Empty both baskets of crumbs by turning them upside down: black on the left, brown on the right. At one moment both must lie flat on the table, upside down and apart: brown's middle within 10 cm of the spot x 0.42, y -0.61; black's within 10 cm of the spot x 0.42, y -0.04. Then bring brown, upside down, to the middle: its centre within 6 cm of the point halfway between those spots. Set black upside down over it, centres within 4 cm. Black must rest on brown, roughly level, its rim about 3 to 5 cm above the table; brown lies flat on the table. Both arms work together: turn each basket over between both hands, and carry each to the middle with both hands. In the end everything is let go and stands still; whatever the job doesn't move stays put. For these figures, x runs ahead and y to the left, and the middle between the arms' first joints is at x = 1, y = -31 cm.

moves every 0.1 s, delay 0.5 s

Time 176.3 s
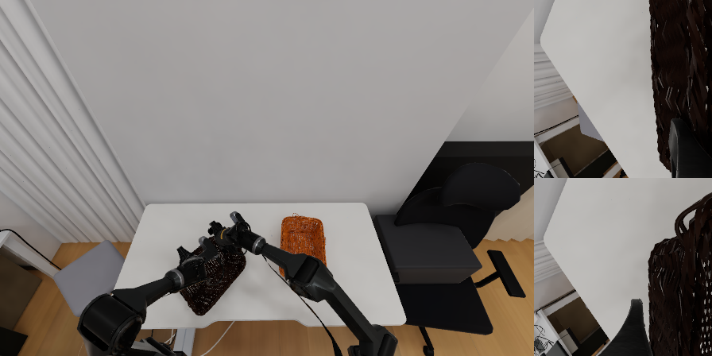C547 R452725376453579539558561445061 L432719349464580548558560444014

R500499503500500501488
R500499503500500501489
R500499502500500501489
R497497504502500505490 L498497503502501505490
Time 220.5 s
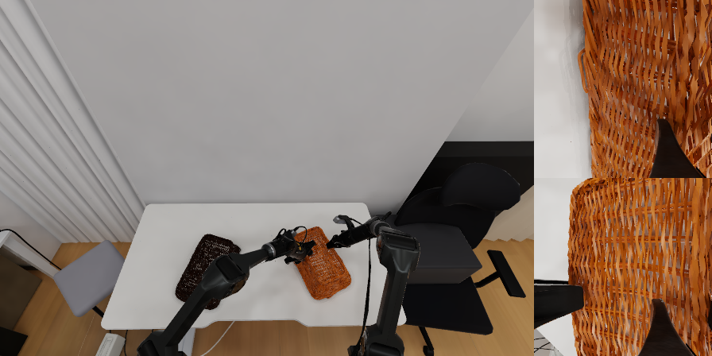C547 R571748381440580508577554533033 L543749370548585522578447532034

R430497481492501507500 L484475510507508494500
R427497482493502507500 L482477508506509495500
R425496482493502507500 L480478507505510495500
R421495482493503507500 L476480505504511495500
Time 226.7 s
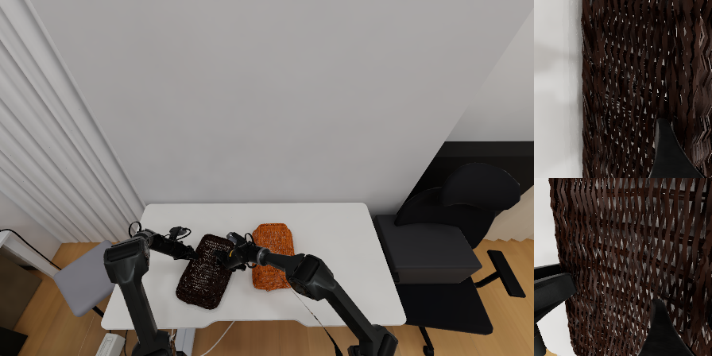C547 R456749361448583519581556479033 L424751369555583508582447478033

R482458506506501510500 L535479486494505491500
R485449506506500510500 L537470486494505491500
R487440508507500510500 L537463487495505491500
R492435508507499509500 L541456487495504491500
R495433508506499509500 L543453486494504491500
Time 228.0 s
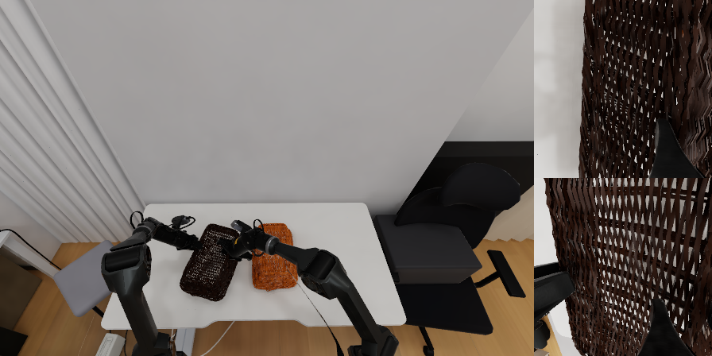C547 R464730363449584516582554481033 L433731371554583511584449481033

R535480513503493506500 L579480502498498493500
R534483511503493506500 L579481503499497493500
R533484510502493506500 L578481505500496494500
R532486508501492506500 L577483505500496494500
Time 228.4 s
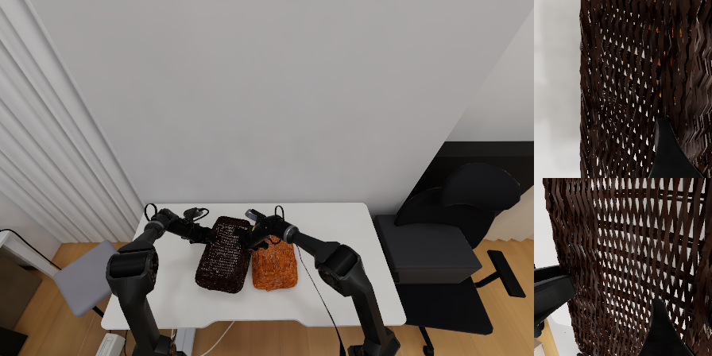C547 R480721368448585513583553486033 L448722373554583512584448485034

R528487505501492506500 L574483505500496494500
R525488503500492506500 L571483505500496494500
R520489501500492506500 L566484505501496494500
R516490499499492506500 L563485505502496494500
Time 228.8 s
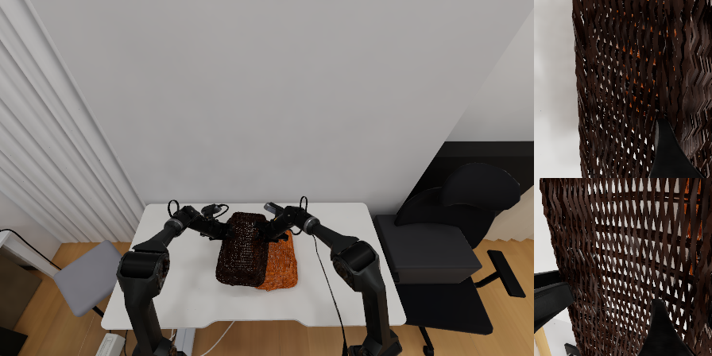C547 R498720374447584510584553491033 L466719376553583515585448490034

R511493498499493506500 L558486505502496494500
R507495497498493507500 L554488505502497494500
R495494495498494507500 L542487503503498494500
R484491492498495507500 L532484501503499494500
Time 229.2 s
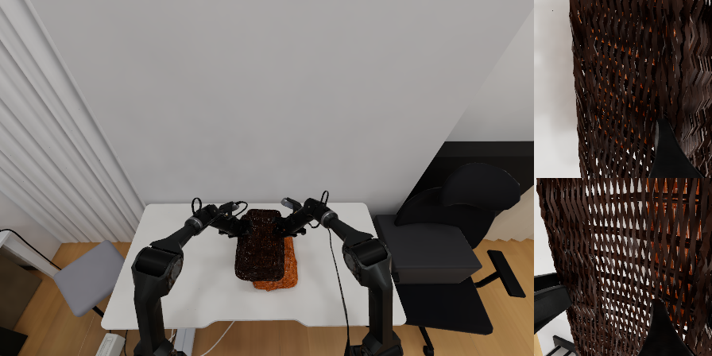C547 R515720380447584507584553497033 L483719379552583518585448495034

R477488491499496507500 L525482501504500495500
R476487491499497507500 L523481502504500495500
R476488491498497507500 L523481501504500494500
R476488490498497507500 L523481501504500494500
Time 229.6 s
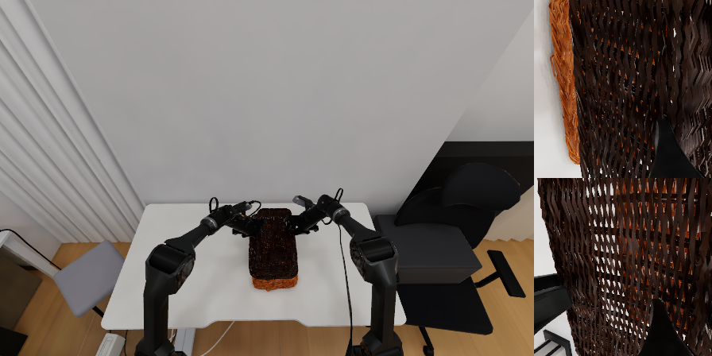C547 R527721382447585506585553500033 L495721380552584518585448499034

R476487491498497507500 L523481501504500494500
R476487491498497507500 L523481501504500494500
R477497491498497507500 L524489502504500494500
R478506491498497507500 L525497502504500494500
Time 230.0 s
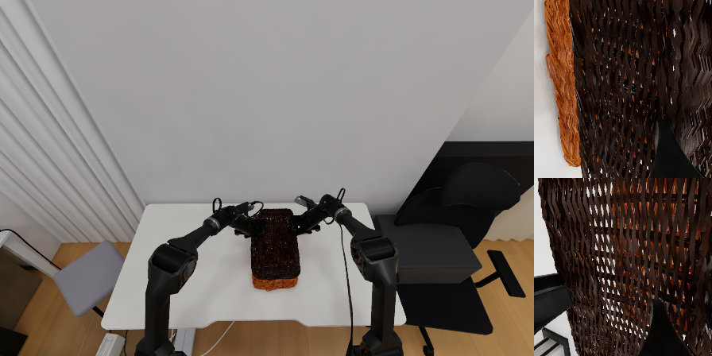C547 R528722383447584505585553501033 L496721380551584519585448500034

R478515492498497506500 L525506502503500494500
R477521491497497506500 L525512501503501494500
R476521490497497506500 L525512501503501494500
R476518491497497507500 L524509501503501495500
R475513490498497507500 L524504501503501495500
R475510490498497507500 L523501500503501494500
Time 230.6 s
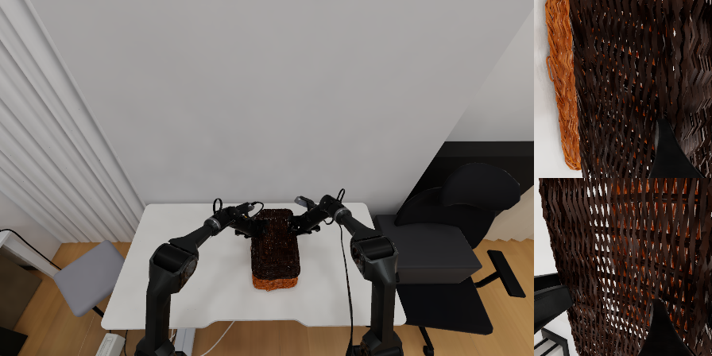C547 R528724383446584505584554502033 L496723381551584519586448500034

R475508488497497506500 L523499499503501494500
R475506487496497506500 L523498498502501495500
R482501489497498505500 L516493502503499496500
R487499491497499504500 L509494505503498497500
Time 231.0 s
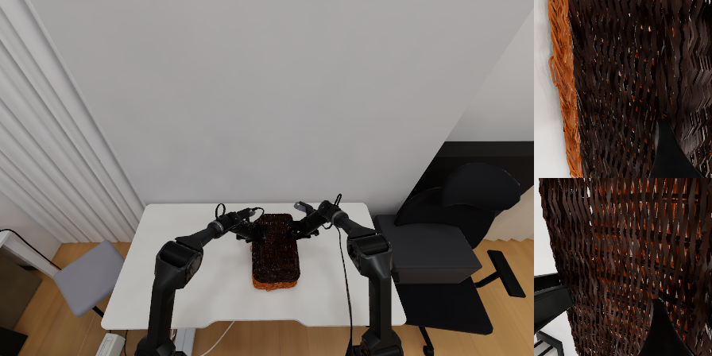C547 R528734384447584505585553502033 L497733381551584519586448500034

R493499492497500503500 L503494507503498498500
R499499493497500502500 L497495509503497499500
R506490493497500502500 L490489508503497499500
R513481492497500502500 L483482508503497499500
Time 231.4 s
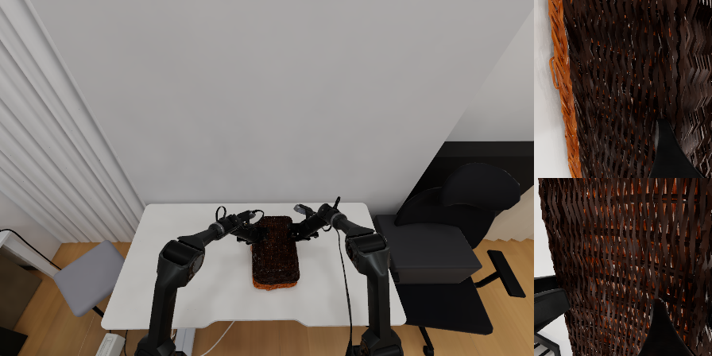C547 R529738385447584505584553502033 L497736382552583519585447499034

R520471492497500502500 L475473507503497499500
R529465493 L469466507503498499500
R533466493 L468466505
R532467494 L468469503
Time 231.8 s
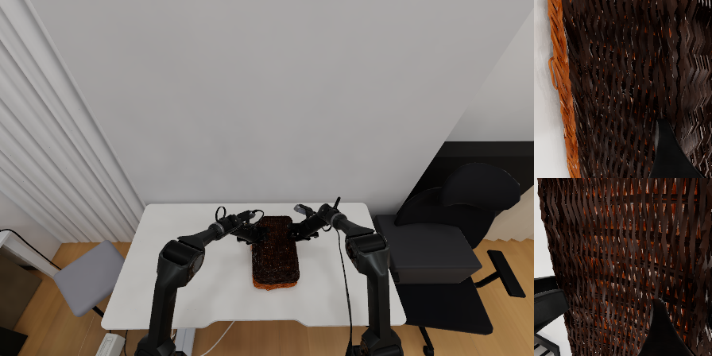C547 R529738385446584506584554502033 L497736382552583519585447500033

R530471495 L470473503
R527473496 L471476502
R518482496 L481483502
R510489497 L489490502
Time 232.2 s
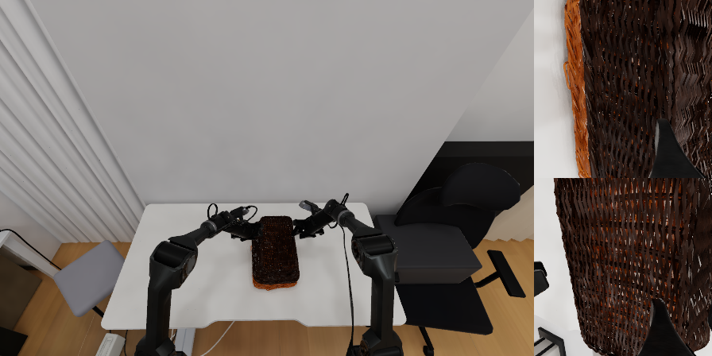C547 R534729384445584505584555502033 L490729383553582522584446501033

R504494497 L495494503
R502495497 L496495503
R502495497 L497494503
R502495497 L497494503
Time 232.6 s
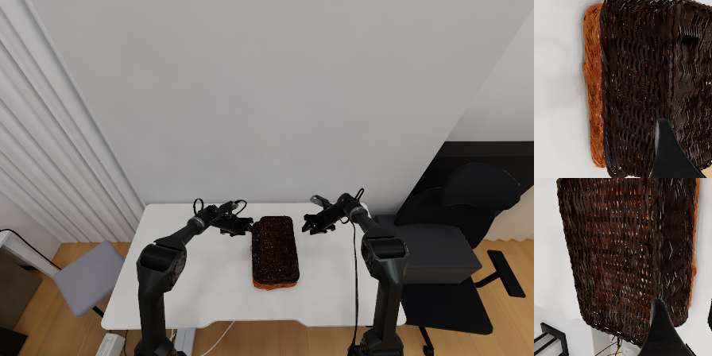C547 R543721384445584504584555501033 L481722383553582522584445502033

R502496498 L497495503
R501497499 L498497503
L498499502
L499499501
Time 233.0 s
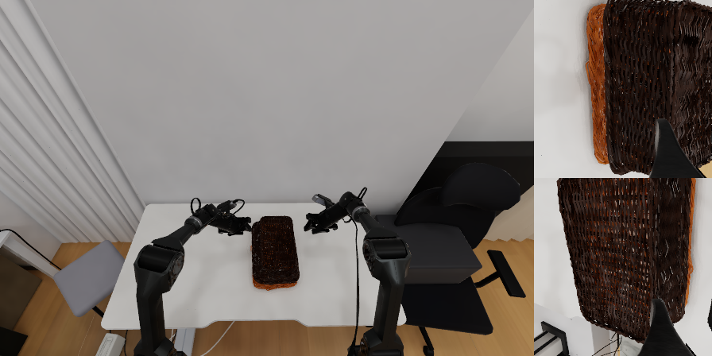C547 R545720384445583504584555501033 L480721383553582522584445501033

hold
hold
hold
hold
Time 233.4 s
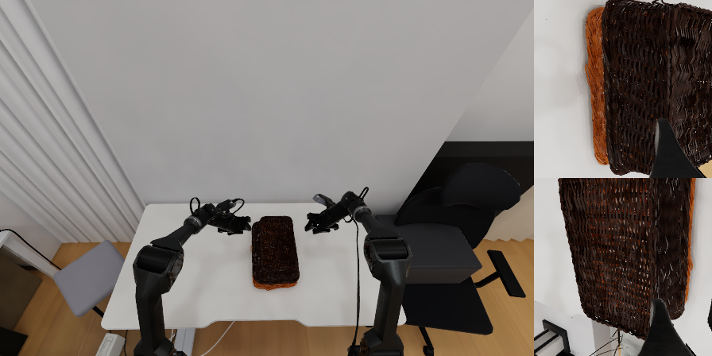C547 R545719383445583503583555501033 L480720383553582523584445500033

hold
hold
hold
hold
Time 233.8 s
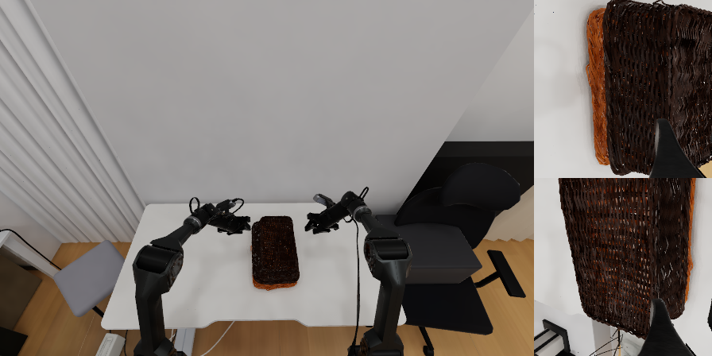C547 R545719383445583503583555501033 L479720384553582523584446500033

hold
hold
hold
hold
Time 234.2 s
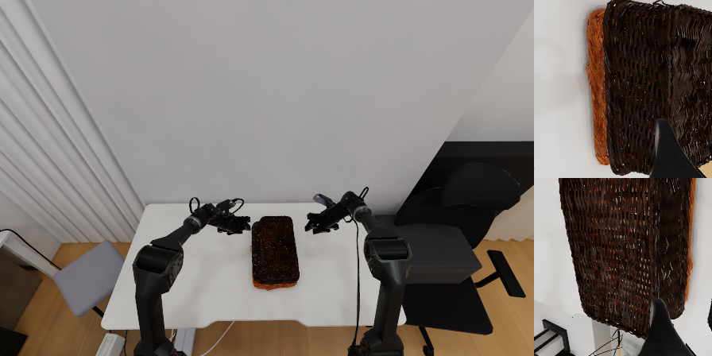C547 R545719383445583503583555501033 L479720384553582523584446500033

hold
hold
hold
hold
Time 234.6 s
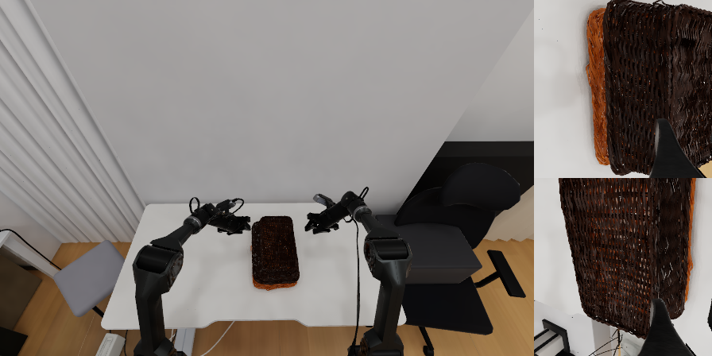C547 R545719383445583503583555501033 L479720384553582523584446500033

done
